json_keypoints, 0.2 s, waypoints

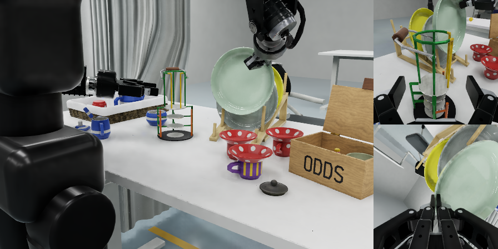R 538 -181 221, 79 48 -38, -61 58 -53, 5. L 382 68 139, 76 -64 -13, -64 -77 0, 85. Camera -315 -654 304, 73 64 -26, 66 -75 0
{"right": {"points": [443.2, -238.8, 267.4, 545.6, -188.6, 227.9, 530.2, -174.1, 214.7]}, "left": {"points": [291.0, 145.0, 154.9, 348.2, 28.3, 138.9, 415.8, 108.6, 139.0]}}

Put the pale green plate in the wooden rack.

{"right": {"points": [443.2, -238.9, 267.3, 544.0, -187.6, 226.2, 531.7, -175.9, 215.6]}, "left": {"points": [290.6, 146.1, 154.1, 348.1, 29.4, 137.7, 415.6, 110.3, 138.0]}}
